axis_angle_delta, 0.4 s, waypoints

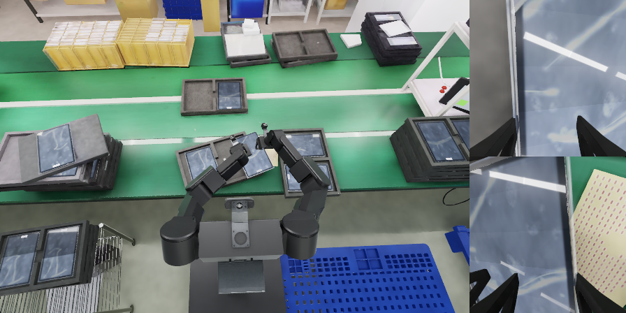R 562 -164 96, 15 36 -92, 23 -92 -32, 54. L 521 -59 82, 32 -21 -92, 31 -90 31, 54. Camera -159 34 1309, 48 -3 -88, -5 -100 1

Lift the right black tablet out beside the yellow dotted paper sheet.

right position: -0.8 0.0 -3.2; rotation: 0.65 -0.03 0.76 2.6; gripper: 5.3
left position: 0.0 -1.5 -1.9; rotation: -0.46 -0.47 -0.75 2.5; gripper: 5.3
